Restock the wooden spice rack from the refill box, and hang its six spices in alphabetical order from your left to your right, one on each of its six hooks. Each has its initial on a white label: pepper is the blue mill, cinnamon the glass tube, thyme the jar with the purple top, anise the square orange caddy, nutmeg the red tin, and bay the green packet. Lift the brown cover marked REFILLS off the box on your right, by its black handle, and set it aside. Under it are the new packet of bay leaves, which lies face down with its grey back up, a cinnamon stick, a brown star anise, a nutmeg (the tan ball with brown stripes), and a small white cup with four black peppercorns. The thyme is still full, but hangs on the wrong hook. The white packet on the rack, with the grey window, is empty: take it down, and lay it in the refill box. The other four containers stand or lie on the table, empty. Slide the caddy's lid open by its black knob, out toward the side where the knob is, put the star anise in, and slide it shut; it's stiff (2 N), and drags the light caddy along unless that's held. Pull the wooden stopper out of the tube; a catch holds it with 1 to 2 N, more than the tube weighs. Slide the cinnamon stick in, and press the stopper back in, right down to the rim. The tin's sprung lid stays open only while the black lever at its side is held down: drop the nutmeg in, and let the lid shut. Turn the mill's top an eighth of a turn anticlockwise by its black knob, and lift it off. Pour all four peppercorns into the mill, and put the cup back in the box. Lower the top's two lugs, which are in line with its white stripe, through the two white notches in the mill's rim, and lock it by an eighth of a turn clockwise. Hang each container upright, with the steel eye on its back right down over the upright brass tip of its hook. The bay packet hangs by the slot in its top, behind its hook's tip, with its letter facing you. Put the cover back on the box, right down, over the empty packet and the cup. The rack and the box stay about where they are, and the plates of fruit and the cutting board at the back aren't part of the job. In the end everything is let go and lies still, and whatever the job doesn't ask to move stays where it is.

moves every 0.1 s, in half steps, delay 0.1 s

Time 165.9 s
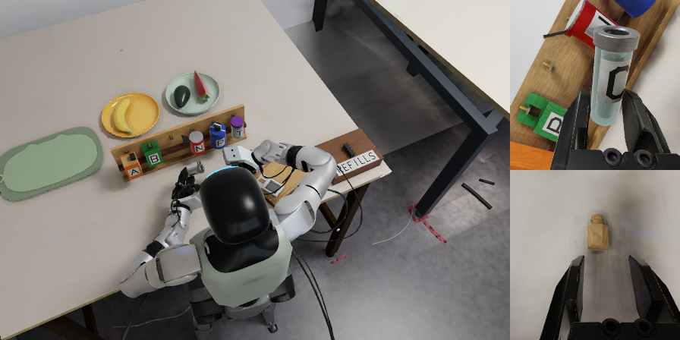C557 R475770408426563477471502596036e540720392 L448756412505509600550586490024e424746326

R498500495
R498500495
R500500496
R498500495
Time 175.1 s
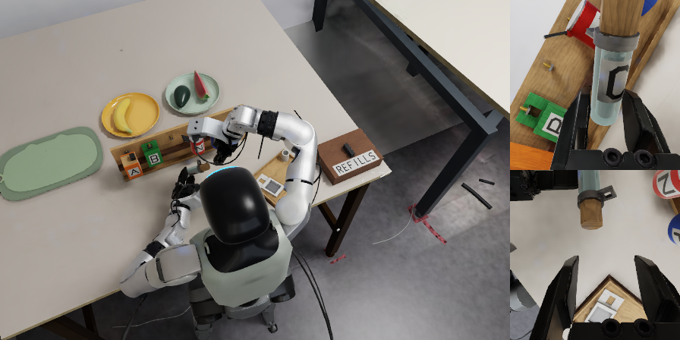C557 R470740411463593503509500600045e524693395 L448756412505508600551586490024e424747327

R626520508506532511500 L487492512502492451490
R620518512508532512500 L483490515504492441490
R620520514508532512500 L481490516503490439490
R620520518508532512500 L481488516502490436490
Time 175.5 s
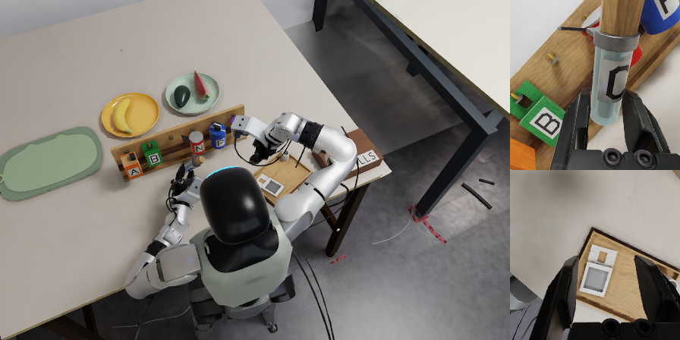C557 R499744415460590517537499593045e549696384 L447753414503504600574567495024e427749326

R623522522509532510500 L481488516502490436490
R625524521509532510500 L481490514502492436490
R628524524509534510500 L481492514503492439490
R634522526508536512500 L482492517504494443490
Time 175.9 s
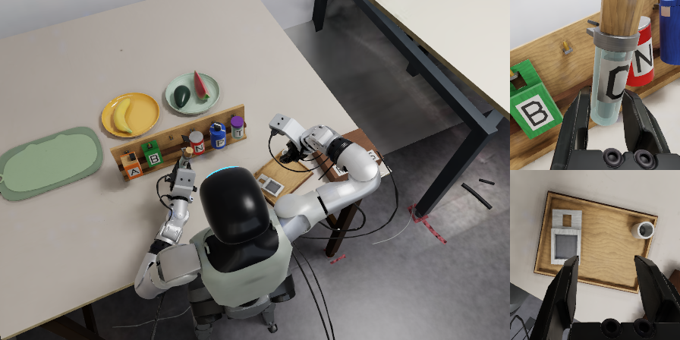C557 R519747418459587529555498584045e559695370 L445751417499502600592538500024e431752327

R637524525508536512500 L484494519502494447490
R643524525509538510495 L484502528501496460490
R647524525507542509495 L485502537501498470490
R646522522507542509495 L486508540500500485490
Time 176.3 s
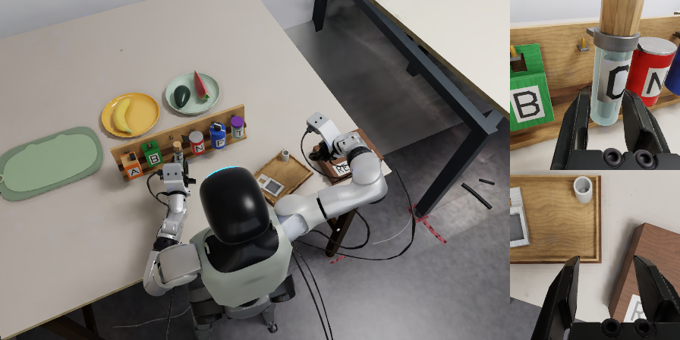C557 R545752424462581544574498567043e560694364 L441750421494501600600505506024e436754330

R641522518505540509500 L489512539499500493490
R623518515506534507500 L497510524
R608512511505532504500 L502506512
R580504504506524502500 L506500502
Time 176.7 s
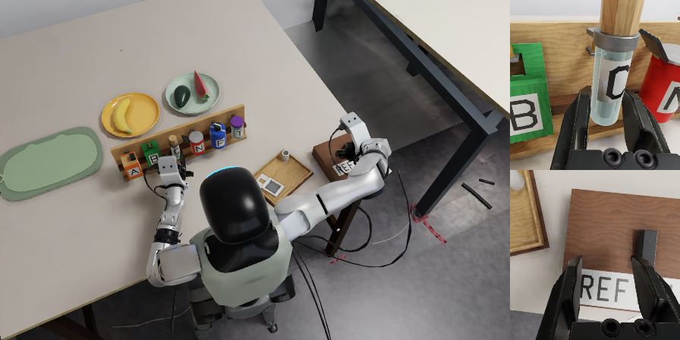C557 R565756429466578553586503551039e560698369 L438751427492502600600501508024e437754335

R562500501504518500500 L507498503
R540498497501510496500 L507498503
R528498494500508496500 L507498503
R522500489497506497500 L507498503
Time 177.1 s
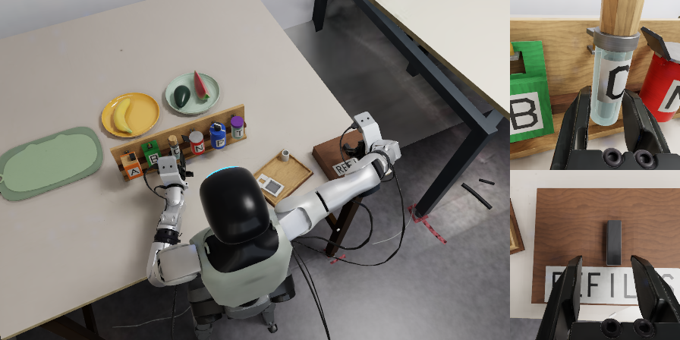C557 R572756431469575558589503545039e560702372 L438751427493502600600500507024e437754335

R520502487497506497500 L506498500
R520502489497506497500 L504500500
R518504488497504497500
R515502491
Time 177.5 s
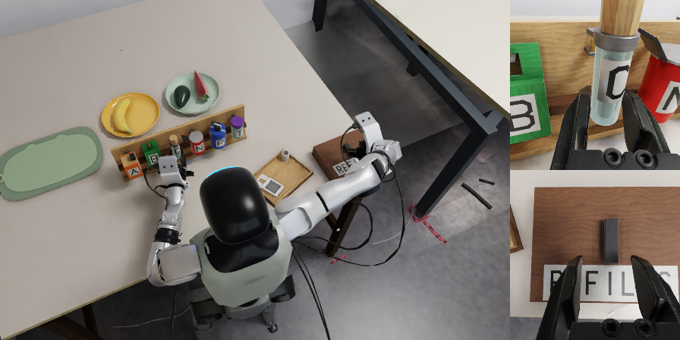C557 R573757430470576558590503544039e560702372 L439751427493502600600500507024e437753336

R511500494
R505498498
hold
hold
hold
